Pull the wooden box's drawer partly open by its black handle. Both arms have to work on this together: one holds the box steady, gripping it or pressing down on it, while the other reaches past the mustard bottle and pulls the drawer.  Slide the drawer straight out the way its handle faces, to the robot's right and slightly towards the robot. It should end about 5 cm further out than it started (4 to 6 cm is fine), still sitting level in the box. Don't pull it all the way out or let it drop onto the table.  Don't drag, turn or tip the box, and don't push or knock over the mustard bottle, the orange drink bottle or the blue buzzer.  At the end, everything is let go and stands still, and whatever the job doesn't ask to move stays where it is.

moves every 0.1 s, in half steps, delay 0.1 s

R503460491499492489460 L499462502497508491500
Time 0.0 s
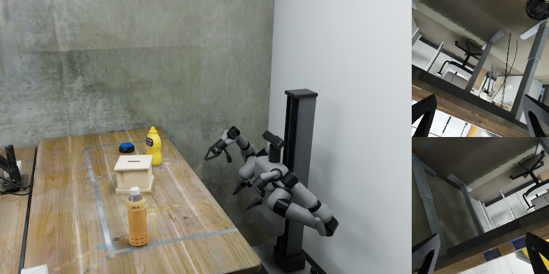C520 R500724761427563473502463407089e574749827 L540723642427564475560541431089e639750639

R507422479497482478460 L496426505495518484500
R504398470496478475468 L491404508492522480500
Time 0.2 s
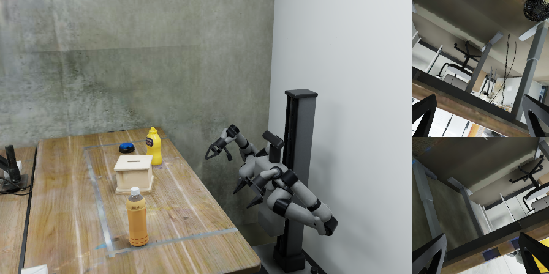C520 R501719760432567470503462408065e570746828 L541719641429566476560539430089e636747637

R504406468496478473488 L485414512492524485500
R503438478499486483500 L491448509495514484500
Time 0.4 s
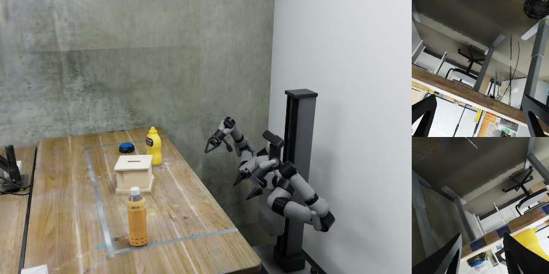C520 R501711758440572464507460409043e563737829 L540709642430569480556534424089e631738632

R501428479499488485500 L486452504497514491500
R501452485500490487500 L491464501497510491500
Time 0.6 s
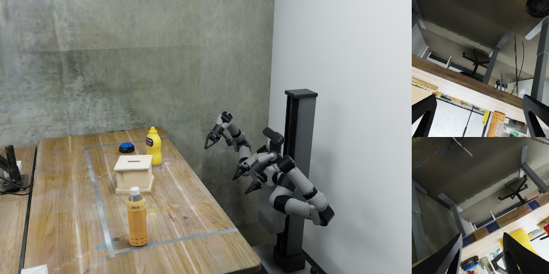C520 R501704756446575461508459409042e559729828 L539705643432571483553532421089e630730631

R499470491500496494500 L500468500498504487500
R501450485497490489500 L493456502496510492500
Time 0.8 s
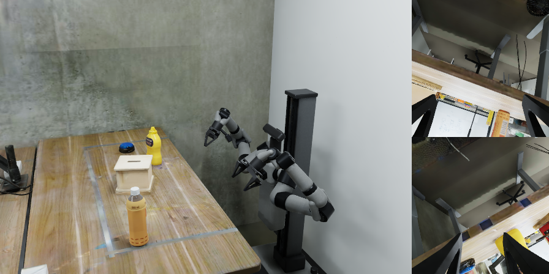C520 R501701755450576460509458410042e558723828 L538701643433572484551530420089e629725630

R499454489497492489500 L494460500497508491500
R500466494497496495500 L498466499496502486500
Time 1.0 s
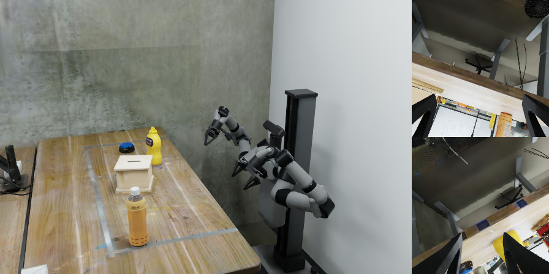C520 R501698754454578458510457410042e558719828 L538699643434574486550528418089e629720630

R501448484499488489500 L490452499496510492500
R497450489497492489500 L492456497494510492500
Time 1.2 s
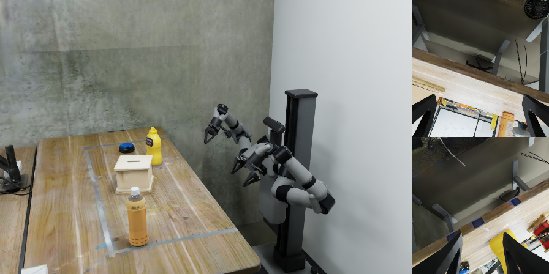C520 R501695753456579456511457411042e558714828 L537696643436575487549527417089e629715630

R499466491499496496500 L497468497497502491500
R504488493 L504484501496500486500
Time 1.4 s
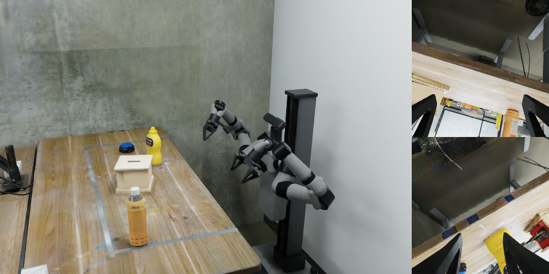C520 R500691752460580455512456411042e557708828 L536692644437576488547525415089e628710630

R497450489498492487500 L491456495496508492500
R497448489496492486500 L492456493496508492500
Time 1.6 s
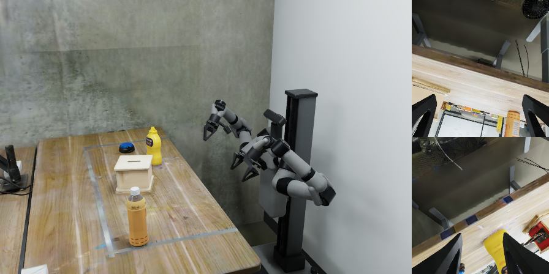C520 R501690752461580455512456411042e558705828 L536691644439579488547523415089e628705630

R499466491499494496500 L497466495495502490500
R497450482499488489500 L488452498494508492500
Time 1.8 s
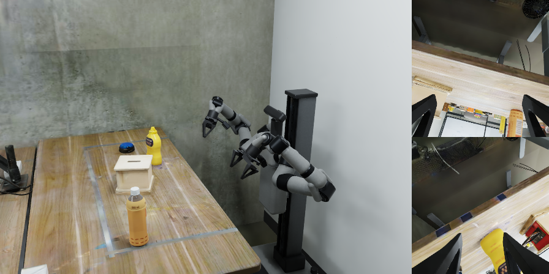C520 R500686751465581453513455412042e557699828 L535688644440580489545522413089e627700629

R494452487498492487500 L489456496496508492500
R496466492498496493500 L497462495497504491500
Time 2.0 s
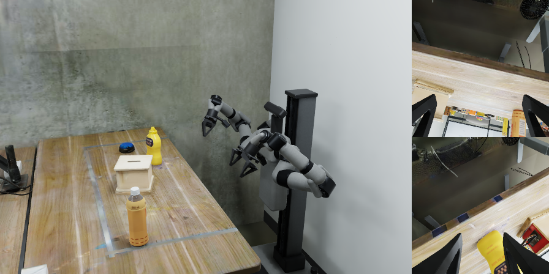C520 R499683750470582452513454412042e557694828 L534686643443581490544520412089e627695629

R499446483497490489500 L487446500494510494500
R496452486497492489500 L489454496494508492500
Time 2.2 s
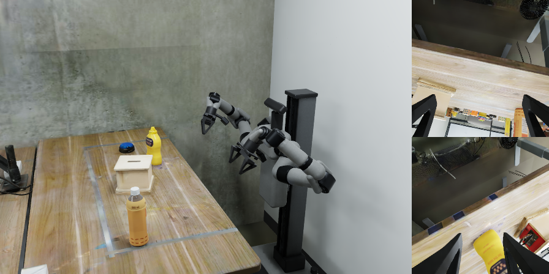C520 R499680749473583451514453413042e555688828 L534683643444583490542518411089e626689628

R497466491499496496500 L497462497495502490500
R496448482499488489500 L486448497494510492500
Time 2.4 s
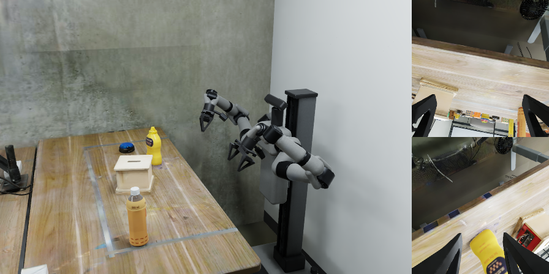C520 R498677748476583450514452413042e554682828 L533679644446584491541517410089e624684627

R492450487498492487500 L491450491494508487500
R485426476497488484500 L477426494494512494500
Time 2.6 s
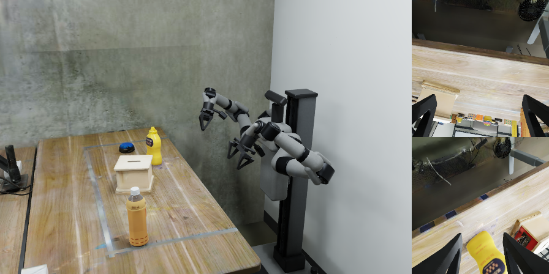C520 R498673747481584449515451414042e553677827 L531677643449586492538515409089e623678627

R496446482497488489500 L486444497494510492500
R496468488500496494500 L497456495493502489500
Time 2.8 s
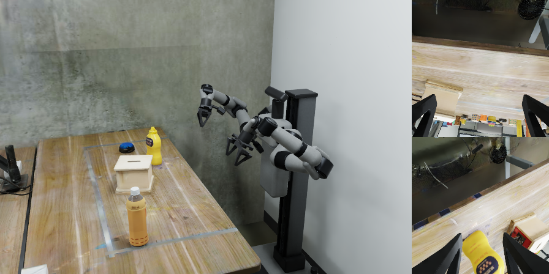C520 R496668745487584448516450415042e550670827 L529672643451587493535513407089e621671625

R492446480497490489500 L484442497492510491500
R490450484497492489500 L488448492494508485500
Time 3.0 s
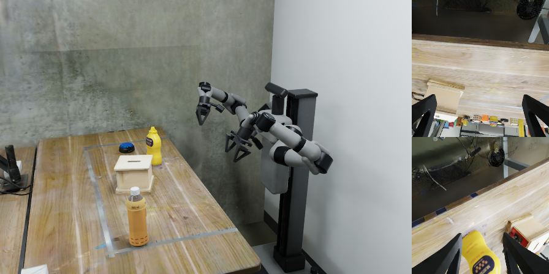C520 R496666744490584447516449416042e549664826 L529669643453588493534511406089e619665625

R481426475497488484500e460382487 L473424493491512489500
R494446481499488489500e477400494 L489438496491508489500
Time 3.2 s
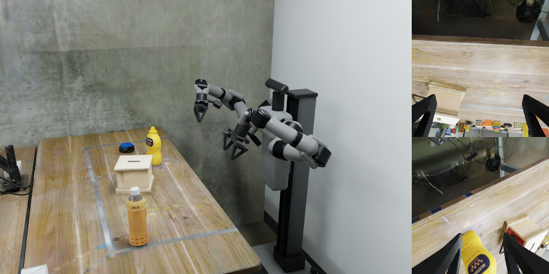C520 R494662743496584446516448416042e546657825 L526666642457590495531509405089e616657623

R482412473496486486500e459378478 L476416490490510486500
R475384460495480484500 L464402488489516482500
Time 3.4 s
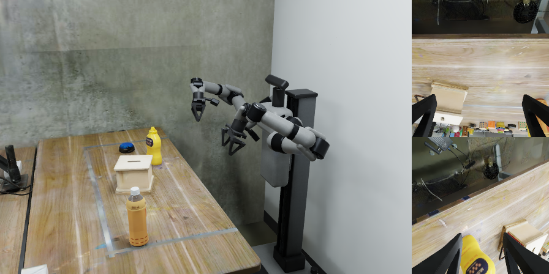C520 R493658741503584446516446417042e543647824 L525661642461592495528507404089e613647622

R473426472499490485500 L472414489488512492500
R496474486503494499500 L489448503491506501500
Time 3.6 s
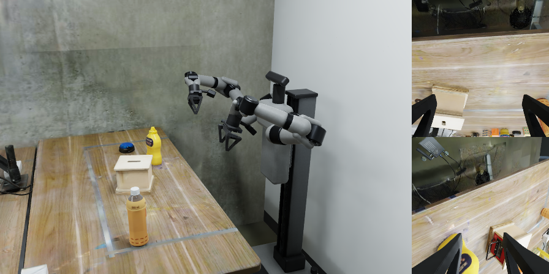C520 R489647738511582444517443420042e538637821 L521653640467594494524502403089e609635622

R505500497 L501502503
L503508499
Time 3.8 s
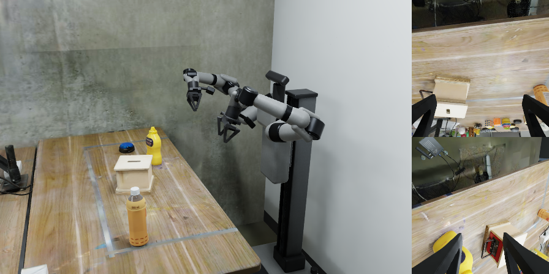C520 R489645737511582444519443420042e537633819 L520649640465593492523500403089e607630622

hold
hold
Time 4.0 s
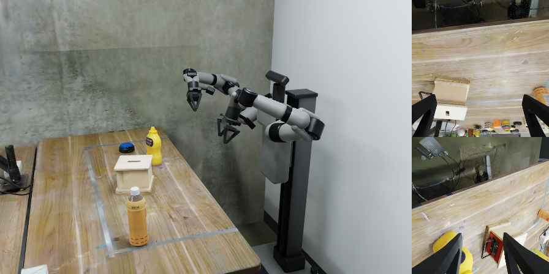C520 R489645737511582444519443420042e537633819 L520649640466594492523501403089e607630622

hold
hold
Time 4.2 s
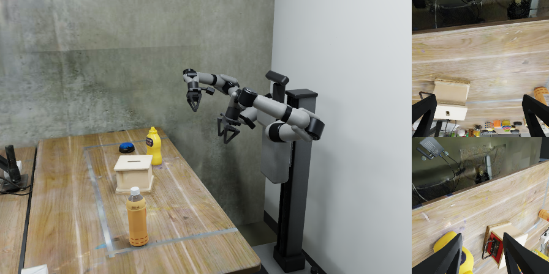C520 R489645737511582445518443420042e537633819 L520649640466594492523500403089e607630622

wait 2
B505500500
B510500500
B515500500
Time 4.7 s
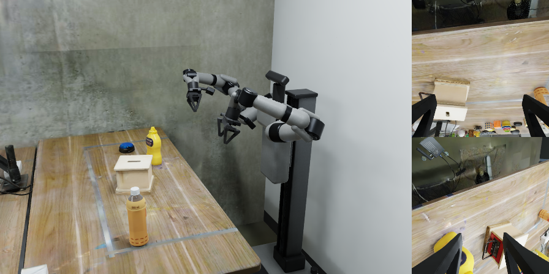C520 R489646737512582445518443420042e536633819 L520649640466594492522500403089e607630622

B518500500
B519500500
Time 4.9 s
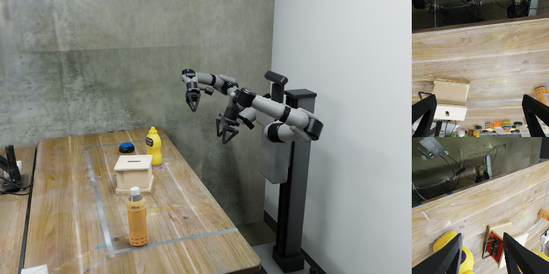C520 R487646736512582445518443420042e535633818 L518649640466594492522500403089e605630622

B519500500
B519500500
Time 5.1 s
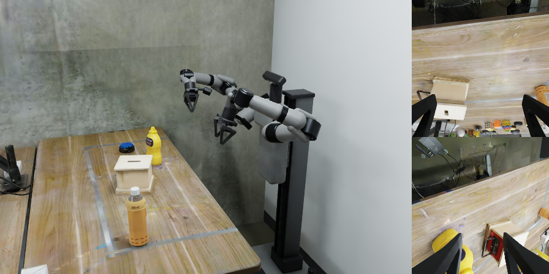C520 R485646735512582445518443420042e532633818 L516649639466594492522500403089e603630621

B519500500
B519500500
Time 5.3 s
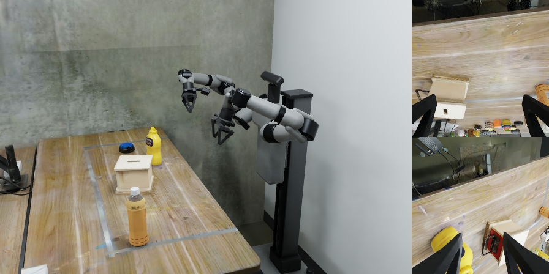C520 R482646735512582445518443420042e530633817 L514649638466594492522500403089e601630620

B519500500
B519500500
